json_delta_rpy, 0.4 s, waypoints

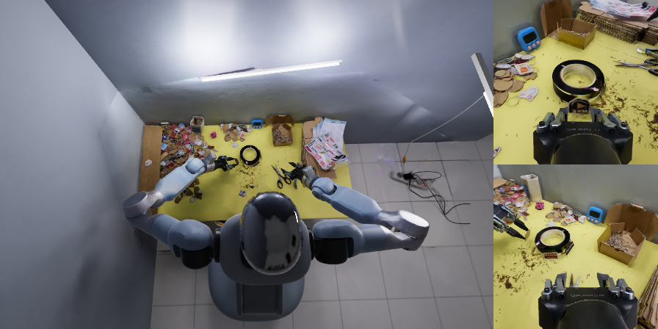R 418 -171 127, 60 43 -67, 59 -81 1, 56. L 482 106 39, 33 -68 -66, -87 -49 7, 40. Camera -22 53 1408, 33 -1 -94, -2 -100 0

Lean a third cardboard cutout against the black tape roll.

{"right": {"position": {"x": 0.2, "y": -0.3, "z": 0.0}, "rotation": {"roll": -0.3, "pitch": -0.5, "yaw": 0.2}}, "left": {"position": {"x": 13.9, "y": -5.2, "z": -3.2}, "rotation": {"roll": 0.1, "pitch": -2.1, "yaw": -3.0}, "grip": 0.28}}
